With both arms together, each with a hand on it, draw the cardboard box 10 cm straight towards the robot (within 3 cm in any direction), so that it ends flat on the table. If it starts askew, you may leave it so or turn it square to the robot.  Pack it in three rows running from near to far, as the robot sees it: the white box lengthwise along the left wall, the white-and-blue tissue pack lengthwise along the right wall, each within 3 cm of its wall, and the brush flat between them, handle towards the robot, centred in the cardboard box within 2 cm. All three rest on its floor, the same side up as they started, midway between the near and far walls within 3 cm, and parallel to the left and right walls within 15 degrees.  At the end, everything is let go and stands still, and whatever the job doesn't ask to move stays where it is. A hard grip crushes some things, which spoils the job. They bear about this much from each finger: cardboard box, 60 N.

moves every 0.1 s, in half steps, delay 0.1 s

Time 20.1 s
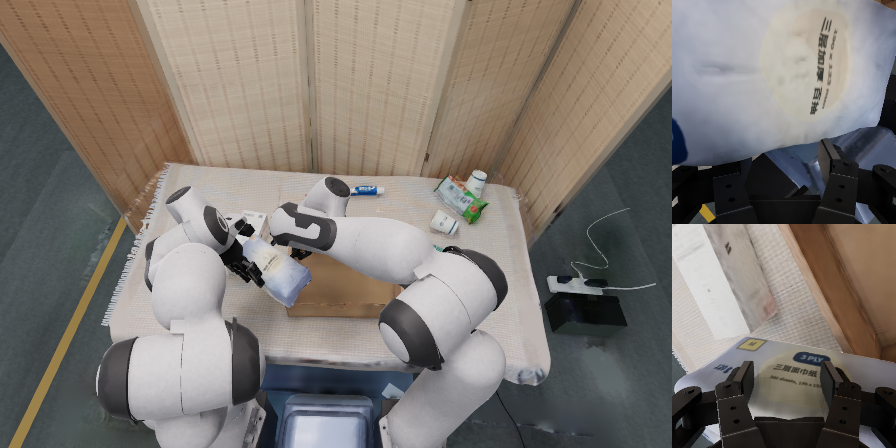C555 R467761404453588504572540443051e543649311 L449760380539589476571454446051e445649291

R659492469498564502500 L662486569499564484500
R655490470498564502500 L662488571499566486500
R649490470498564502500 L664490571497566486500
R645490472500564502500 L666492573497566486500
R641490474500562502500 L670494573495566486500
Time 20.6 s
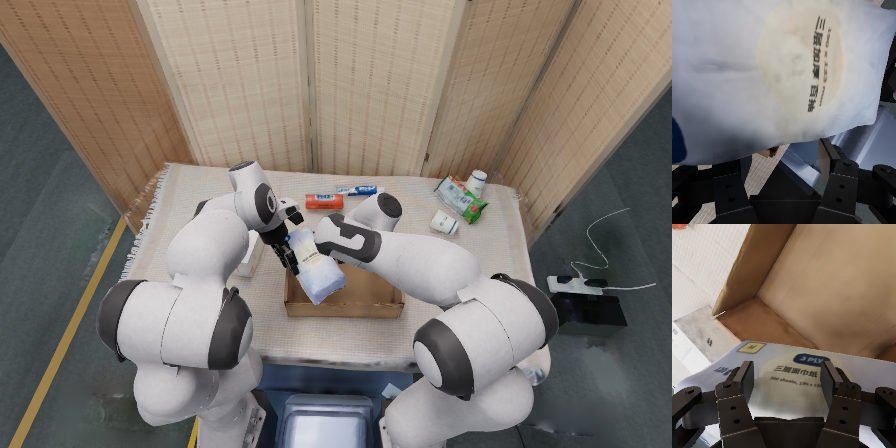C555 R499761406458588521543540419051e555647299 L474759390528589463545454423051e440648309

R637490477500562502500 L674494573495564486500
R633490479500560502500 L678496568493562486500
R629490481500560502500 L680494566489560489500
R601490480500550500500 L659494553487552491500
R575490482502542500500 L637494543487542491500
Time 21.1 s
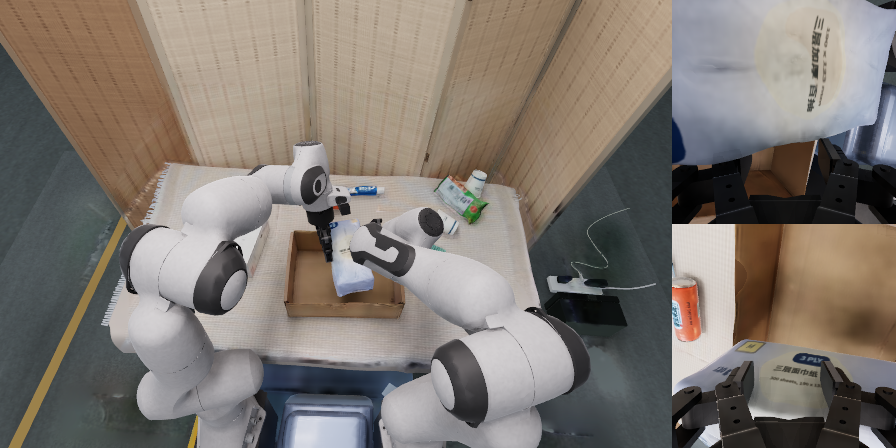C555 R529760407469588535510539409051e559647289 L500759402512589456511455411051e436653333

R531492482502526500500 L596496527487526491500
R497492482502514500500 L563496513488512493500
R477492481502506500500 L542494502490506493500
R469492482 L534490496492502494500
R469492482 L532488494494502494500
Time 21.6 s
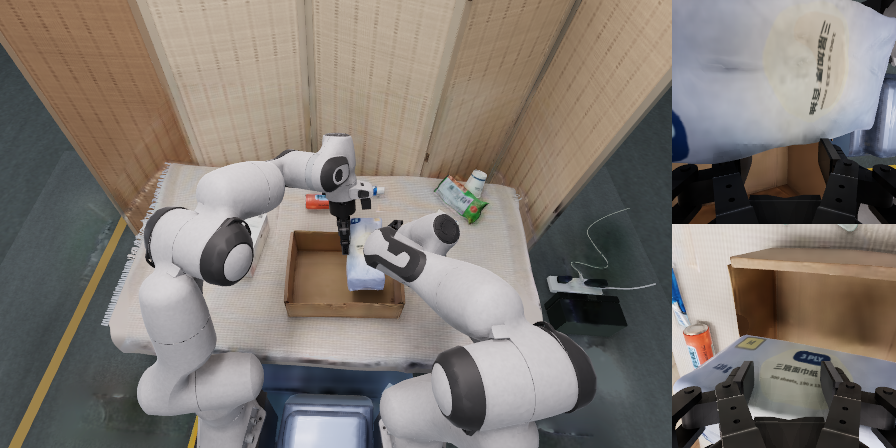C555 R537760407473588538499540408051e559647286 L508760406508587452501452412051e437660346

R469492482 L532488492496502494500
R469492482 L532488490496502494500
R469492482 L532490490496502494500
R469494480 L532490490496502494500
R469520478502502500500 L532516490496504494500
R467546476502506500500 L532542490496508494500
R467582476 L532578490496508494500
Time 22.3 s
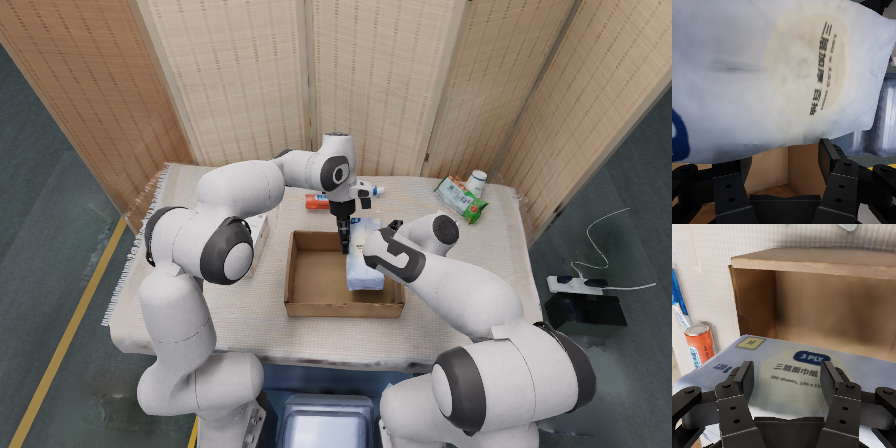C555 R536761406474588540497540409051e560647289 L507761406507587452501451413051e437661349

R469610480 L532608490496506494500
R473630485 L536628490496504492500
R473638489498494494500 L536636492498502492500
R472620498498492494500e399516640 L534620496500502492500
R470606508500492494500e386522620 L532600500502502492500
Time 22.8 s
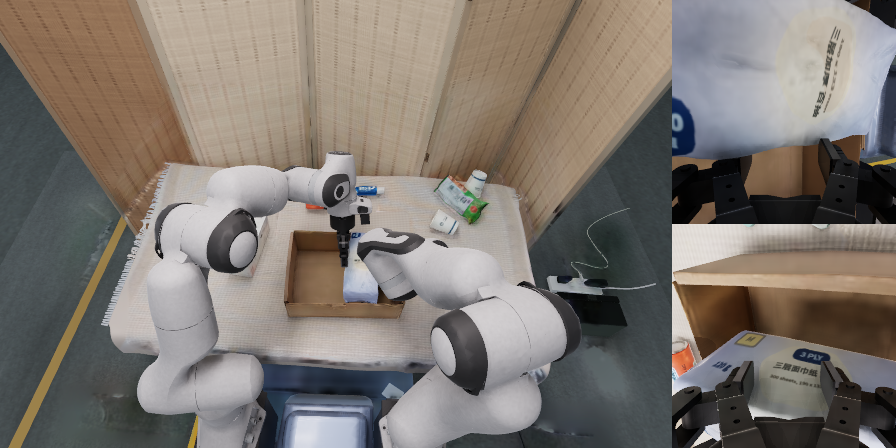C555 R537781402474588540492540409051e558647304 L508782405506586449499449414051e437667356

R467594512502492496500e392526604 L530578500502502492500
R465586512500492498500e405528589 L528566500502502494500
R481562511500492500500 L514542501502500494500
R496538508500492500500 L502522500502500494500
R504520504500490502500 L492510498502500494500
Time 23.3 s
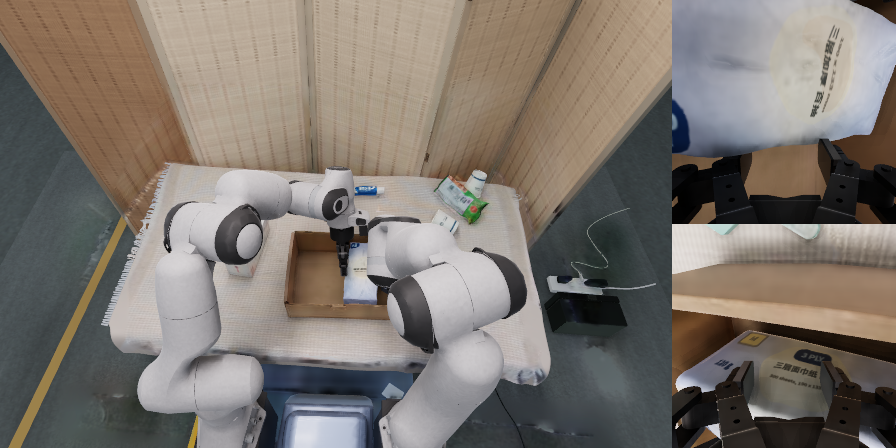C555 R537793404476588541494541409051e546650318 L508794406507586449499449414051e438672362

R512512501500488502500 L480506495502498494500
R514476491500490502500 L478520493
R515446483498492500500 L477532491
R517410473 L487540489
R518380463 L497546486
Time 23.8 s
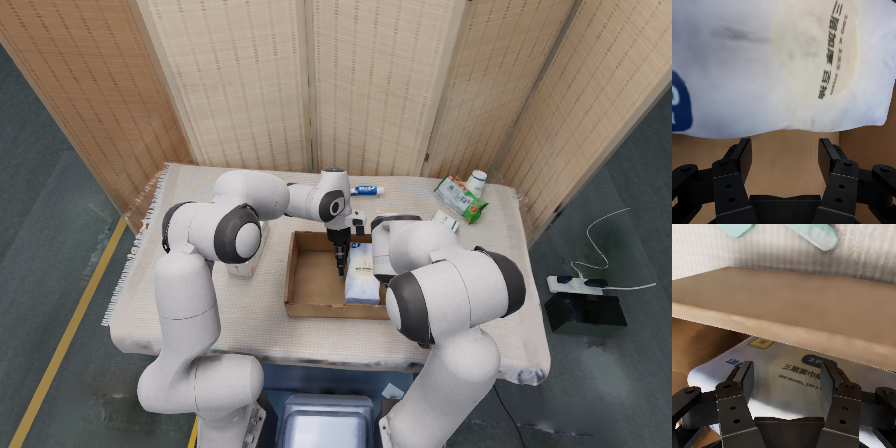C555 R540790406475589538501540408051e549650315 L505797407509587451500451413051e437673362

R534352462e623480295 L515536487
R552332463502504506500e591492267 L530526490
R569356472504482496500e559498304 L540516492
R579388478501458486500e534502354 L546508497
R589434487499440476500 L550506501
